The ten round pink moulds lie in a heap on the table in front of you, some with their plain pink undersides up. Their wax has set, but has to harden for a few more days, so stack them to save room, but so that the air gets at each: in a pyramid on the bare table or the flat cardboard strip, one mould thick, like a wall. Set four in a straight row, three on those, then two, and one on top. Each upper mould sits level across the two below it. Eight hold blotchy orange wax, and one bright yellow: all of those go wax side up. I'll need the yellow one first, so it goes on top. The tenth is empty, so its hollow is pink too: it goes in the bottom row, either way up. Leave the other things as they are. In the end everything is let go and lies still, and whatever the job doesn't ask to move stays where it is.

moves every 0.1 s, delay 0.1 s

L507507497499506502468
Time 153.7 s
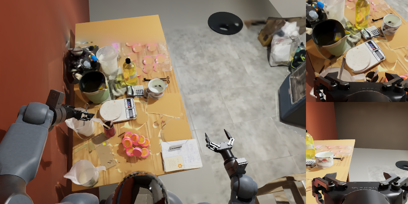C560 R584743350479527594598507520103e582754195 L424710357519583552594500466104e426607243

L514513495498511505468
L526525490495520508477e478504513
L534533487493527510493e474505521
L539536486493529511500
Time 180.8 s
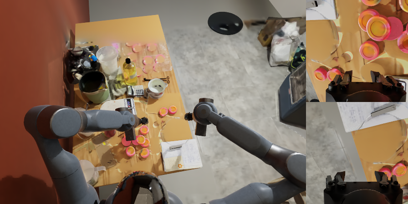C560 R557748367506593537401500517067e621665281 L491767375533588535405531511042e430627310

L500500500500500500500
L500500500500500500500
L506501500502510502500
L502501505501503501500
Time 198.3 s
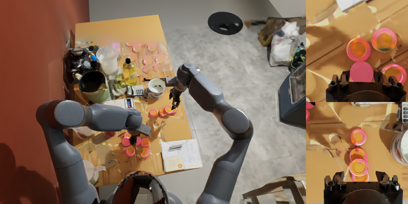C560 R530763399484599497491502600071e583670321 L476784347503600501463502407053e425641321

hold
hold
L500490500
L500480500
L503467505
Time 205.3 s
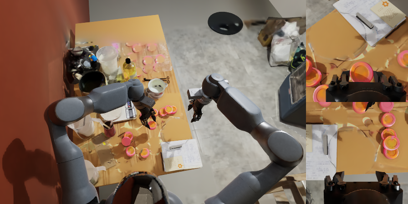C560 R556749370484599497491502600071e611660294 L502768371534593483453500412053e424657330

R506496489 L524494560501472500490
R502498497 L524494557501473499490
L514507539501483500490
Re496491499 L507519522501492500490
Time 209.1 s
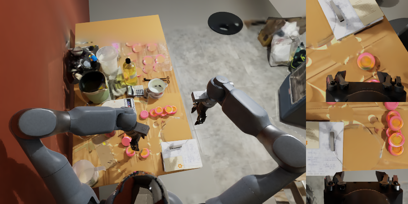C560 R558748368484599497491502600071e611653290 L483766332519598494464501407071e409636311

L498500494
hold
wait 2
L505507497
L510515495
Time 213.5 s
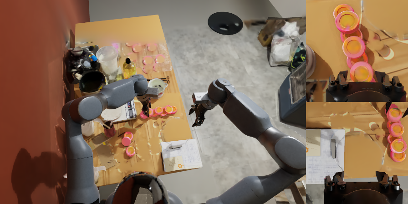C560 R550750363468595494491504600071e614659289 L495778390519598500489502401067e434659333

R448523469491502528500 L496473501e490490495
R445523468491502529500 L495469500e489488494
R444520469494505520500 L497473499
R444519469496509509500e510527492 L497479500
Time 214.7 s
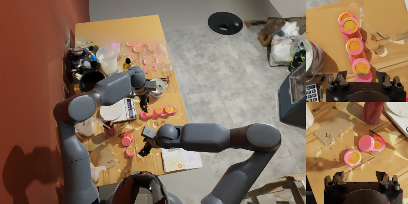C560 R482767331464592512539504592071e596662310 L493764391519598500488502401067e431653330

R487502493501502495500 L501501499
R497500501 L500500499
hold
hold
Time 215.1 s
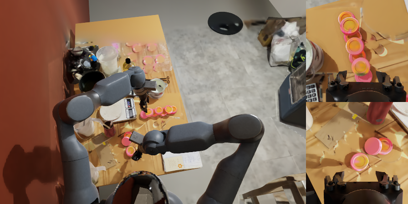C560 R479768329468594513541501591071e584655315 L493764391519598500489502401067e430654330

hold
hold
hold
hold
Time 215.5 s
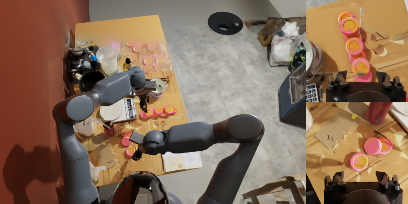C560 R479768329468594513541501591071e582656316 L493764391519598500488502401067e430654330

hold
R495506502
R489512505
R484521508e469496513
R482527510e464497515
R488525510
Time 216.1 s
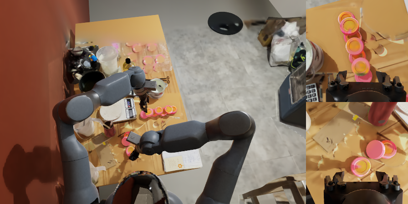C560 R473775331468594513541501591071e576657319 L493764391519598500488502401067e429654330

R492522506
R494517504
R495513503
R497507503500500500470e490499502
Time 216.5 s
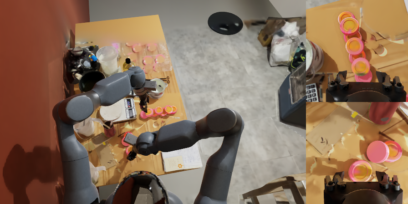C560 R471783333468594513541501591071e569660323 L493764391519598500488502401067e429654330

R498503501500500500470e492495500
R499500501500500500479
R499500501500500500487
R500499501500500500487
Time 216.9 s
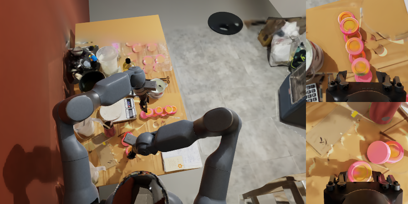C560 R470783333468594513541501591055e568658323 L493764391519598500488502401067e428653329

R500499501500500500487
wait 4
R500490500 L494493494500498501500
R500481500 L487486488500497501500
R500467503500497501490 L477473478500496502500
R502460504500494500490 L468466470500495504500
R518470527502492500490e520478480 L465461465500495504500e479454462
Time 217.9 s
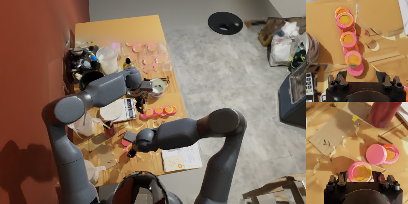C560 R472772334468594510537502593055e572653319 L484754383516599501495501400067e422644322

R532483544501490501490e525487482 L464461462500495504500e485451455
R544492555500492500490 L460460464501495505500
R542492555501492500490 L461460463501494505500
R542492554501492500490 L462460462500494504500e492461444
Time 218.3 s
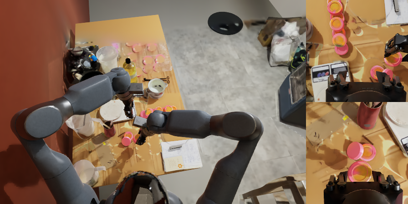C560 R485767352466594505520502598055e579649314 L469737367509600502504501400067e415628303

R542492554501492500490e500493496 L463460462500494504500e501460439
R542492556501492500490e496497500 L461461467501494505500
R543492556501491500490 L464463467501495504500
R542492556501492500490 L474473476501496503500e510480455
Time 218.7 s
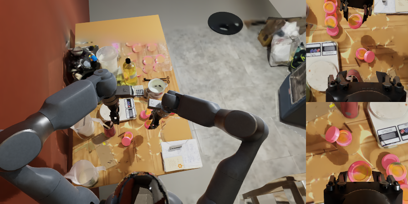C560 R501764372465594499505503600055e580650313 L454721351504600502512501401067e413616283

R543494555501492499490 L483482484500497502500e522481464
R539494552501492500490e498527515 L489491493
R539495550501493500490e498532517 L496497499
R524508535501496501490 Le514495494
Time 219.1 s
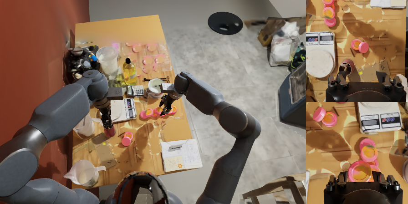C560 R517762392466594494491503600055e579657318 L450717347502600502515502401067e417611273

R513520523 Le516494494
R503525506 L499499501
R502522502
R500517500e504515503
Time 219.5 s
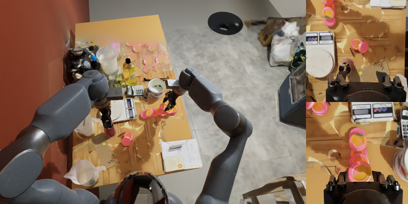C560 R520770398466594495491502600055e578665322 L450717347502600502515501401067e420610272

R500514499e505514502
R498506500 Le509497496
Le508497497
hold
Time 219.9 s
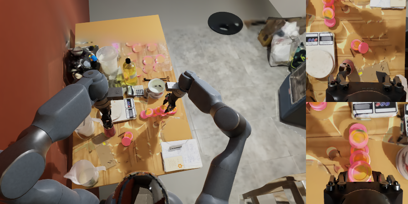C560 R520774397466594495491502600055e578669323 L450717347502600502515502401067e421609271

hold
hold
hold
hold
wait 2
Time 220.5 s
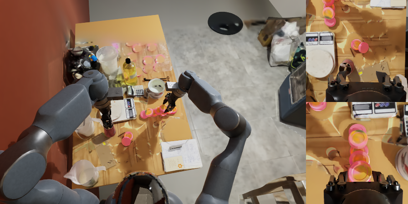C560 R520774398466594495490502600055e578669323 L450717347502600502515502401067e422609271

hold
R500500500500499500516 L501504499500506502495
R500500500500499500516 L503508498499512503495
R503491500500500500512 L507514496497521505500
R506483500 L508519495496528507500
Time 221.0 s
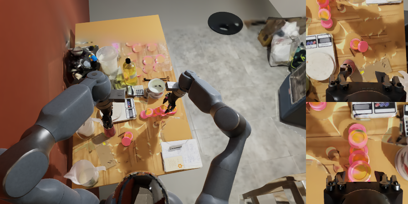C560 R520773397466594494490502599069e579668322 L451719347498600501497501400063e423610274

R509474501 L510522494495532508500e502507525
R510471501 L510522493495533509500e500509526
R509474501e508494494 L512523492495533508500
R507479502e507497495 L511523492495533508500
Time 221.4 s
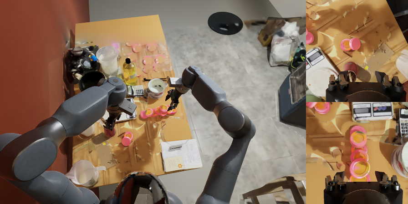C560 R524762398466594495490502599069e581664320 L454728347485599499451491413063e426612283

R503489501 L510523493495533508500
R501496501 L510522494495532508500e504510524
L510522494495532508500e501512526
L511523492495533508500
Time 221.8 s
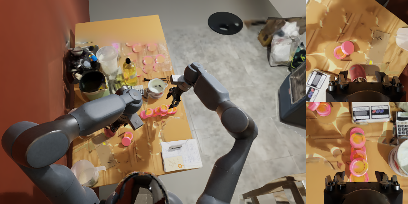C560 R525760398466594495490502599069e582664319 L458736347473596503418478447063e430615291

L511523492495533508500
L510523492495533509500e504514524
L509523493495533509500e499517528
L511524491494533508500
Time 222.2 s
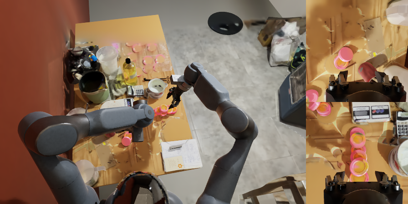C560 R525760398466594495490502599069e582664319 L463745346464592513407465494063e433619300

L510523492495533508500
L510523492495533508500e501519525
L509524491495533508500e496525530
L510525491494533508500
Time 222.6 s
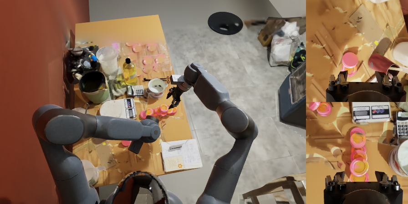C560 R525760398466594495490502599069e582664319 L468754346463589526421455541063e434626309

L509522491495531508500
L509521492496529508500e499525524
L506516493496522506500e493526523
L505513493496514503500
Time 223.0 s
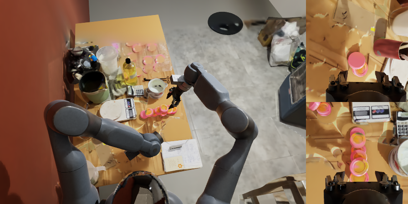C560 R525760398466594495490502599069e582664319 L473762343466587535450451571063e434634317

Re496496500 L503505498499507501500
Re496496500 L501502498
hold
hold
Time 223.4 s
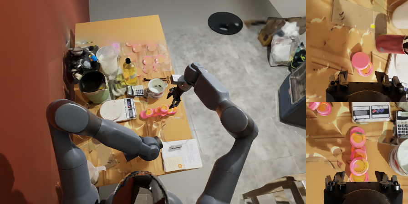C560 R525759398466594495490502599069e582663319 L473763343467587536455451575063e433637320

hold
L495507501
L489514503
L482523504
L480528506
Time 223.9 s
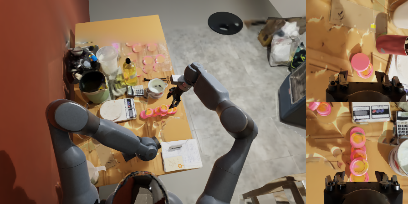C560 R525760398466594495490502599069e581663319 L470768345468587537455451575063e431641322

L484527506e487524514
L490522506e490521512
L494516507
L495513507
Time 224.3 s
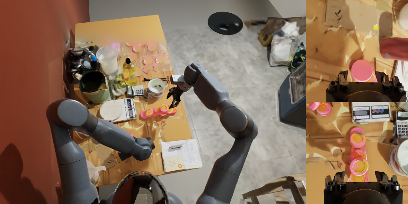C560 R525760398466594495490502599069e581663319 L465777347467587537455452575063e427648327

L497507504500500499479
L498503502500500499479
L499500501500500500485
L499501500500500500490
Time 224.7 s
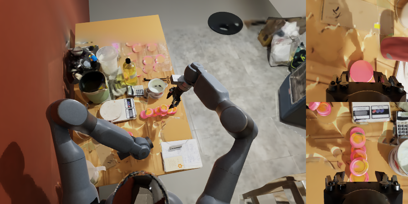C560 R525760398466594495490502599069e582663319 L464779348468587537455452575053e426650328

L499501500500499500490
L499501500500499500490
R502500496505498502500 L499490500
R503499492510496504500 L499480500
R508498481516492507500 L506467502502510496490
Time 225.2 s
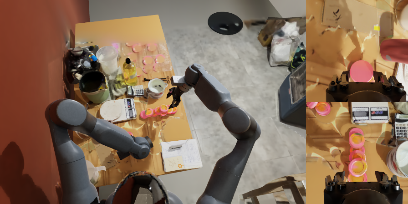C560 R526759398463593502488494599069e588661314 L464776348468587536454452575053e422648325

R507498474521489509500 L510460501503519491490
R508499467524488510500 L532470496503525488490e463478471
R505499465525486511500 L556482494504529486490e485485482
R505499463525486512500e554529441 L562486495505531486490
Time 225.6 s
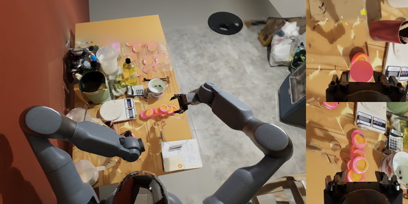C560 R530757390447581527475455586069e610663296 L478764348498588548476453585053e409642316

R506499466526487512500e548538441 L563487494504530485490
R505498467526488512500 L559489496498528486490e492491488
R505497468526488512500 L555488501494527487490e500480484
R507499469525488512500 L542483515489525490490
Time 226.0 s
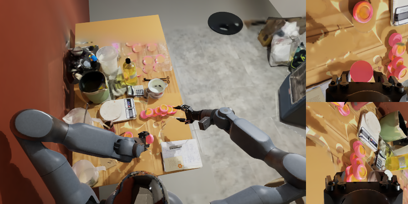C560 R534754378428555543473421554069e626675275 L505759345537585538506457590053e405642314

R510501470525488511500 L534486515481522492490
R511500472525489511500 L534482522479522492490
R514499474526490511500e505526487 L535482526479522492490
R515500475526489511500e501523498 L534483526481520493490e539520532
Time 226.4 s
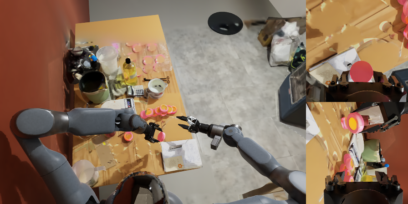C560 R537752365412522543482403514069e631686266 L519754347553584491537486592053e408645317

R516501476526489511500 L532484526482519493490e546527534
R515502479524490509500 L525488522487514494490
R513503479522491508500 L518493521492508496490
R510502486517494506500 L510495511497503498490
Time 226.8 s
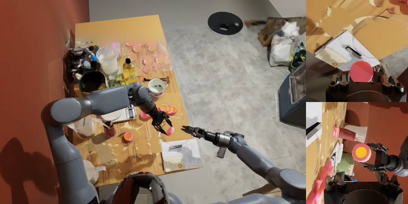C560 R542750354405492530500403476069e630694269 L529750353553575461557502582053e421654328

R508504491511496504500 L506497507
R505501497506498502500 L502497503
R502503500e500506498 L501497502
Re501504496 L501497502
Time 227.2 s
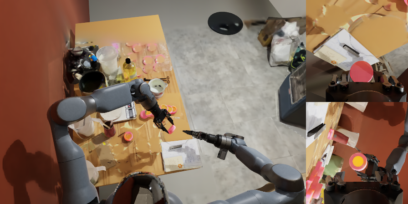C560 R544751351404485525506406467069e629697274 L530750354554575461557501582053e423656330

L501498502
L501499501
hold
hold
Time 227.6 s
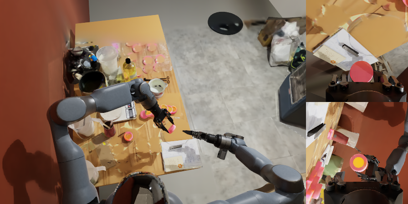C560 R544751351404485526505406466069e628699274 L530749354554575462557501582053e423656330

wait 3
R492501500501500502500
R483501500503500504500
R471500500503500505500
R465498501503500505500
R469495502502499504500e497514504
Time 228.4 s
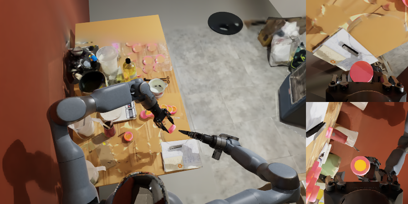C560 R535752352406479526510408462069e627702276 L530749354554575462557501582053e423656330

R476494503e498512500
R483494503
R485495502
R490496501500500501472
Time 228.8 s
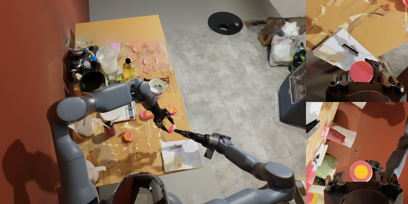C560 R528750353406478526511408462069e626705277 L530749354554575462557501582053e423656330

R495497500500500500472
R498498500500500500481
R498499500500500500490
R498499500500500500490
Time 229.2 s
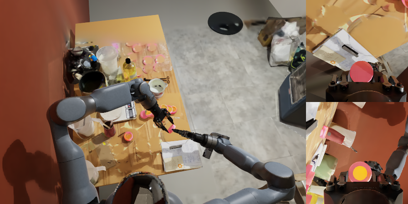C560 R527750353406478526511408462052e626705278 L530750355554575462557501582053e423656330

R498499500500500500489
hold
L501499499499501499520
L501499500499500499520
L493493506500500500515
L485485511500500501505
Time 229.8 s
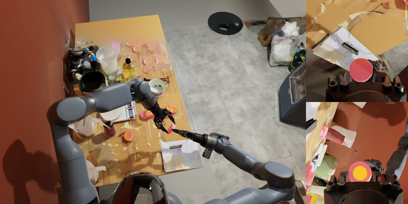C560 R527750353406478526511408461052e626705278 L530748354555574460557502582070e422655329

L472486515502495505500
L463493514502490509500
L449508507502484517500
L439521504503479523500
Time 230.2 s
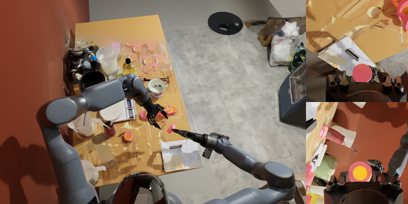C560 R527749353406478526511408461052e626704278 L515746360549582470543507590071e417647323

L434525500503478525500e499460470
L433525499503478525500e510462473
L435524498504477524500
L438523496503475521500
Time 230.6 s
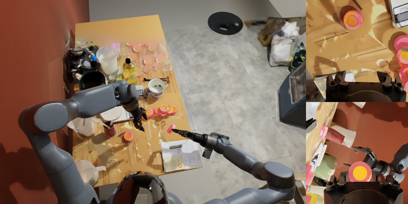C560 R527749353406478526511408461052e626704278 L488756362524596488505511599071e416634312

L450520490503473511500
L461517488506471503500e487484476
L472513486504478501500e499482479
L479509488502486502500
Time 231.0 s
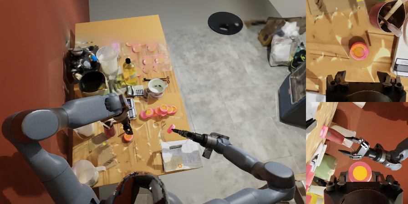C560 R527749353406478526511408461052e626704278 L470763359516599502466504594071e413629305

L490505494501493501500
L496502496e503497497
Le505497499
hold
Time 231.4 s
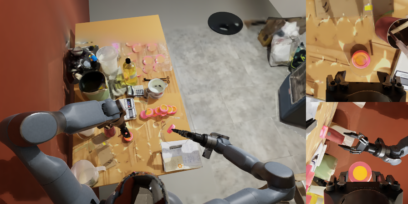C560 R527749353406478526511408461052e626704278 L468764358515599504460502592071e414626303

hold
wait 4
L497509500
L495518499
L494529497
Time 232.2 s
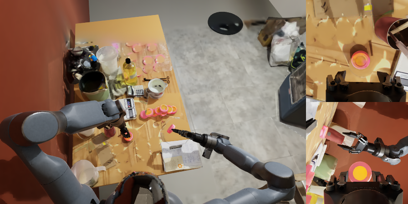C560 R527749353406478526511408461052e626704278 L467767358515599504460502592071e415628305

L495534496e510512519
L498531497e512512518
L501525499
L503519501
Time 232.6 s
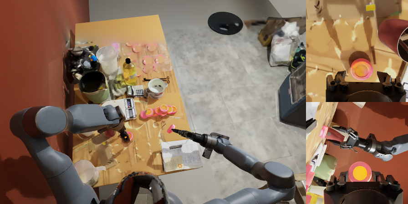C560 R527749353406478526511408461052e626704278 L466780357515599504460503592071e417632311

L503514501
L502507502500500499470
L502503502500500499470
L501500502500500500479
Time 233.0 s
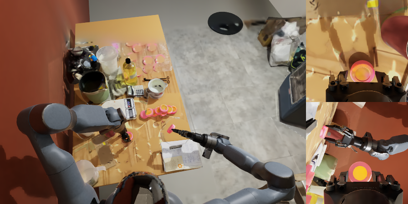C560 R527749353406478526511408461052e626704278 L467783357515599503461503592055e418635314

L500501500500500500488
L500501500500500500488
L500500501500500500488
L500491500
L500481500
L503467503501504500490
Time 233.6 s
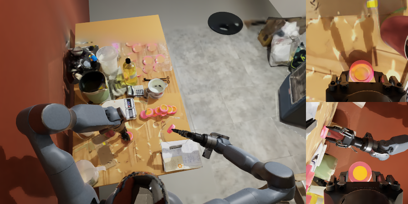C560 R527749353406478526511408461052e626704278 L467780357515599503461503592055e418633312

L506460504501509500490
L523469523501512500490
L539481540501514500490
L546487548501515500490
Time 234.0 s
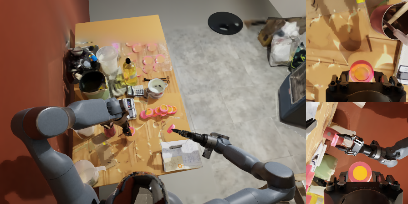C560 R527749353406478526511408461052e626704278 L476768364515599500477504597055e423630311

L546487550501514500490
L547487551502513500490
L547487551502513499490e528528526
L545488547501513499490e525532525
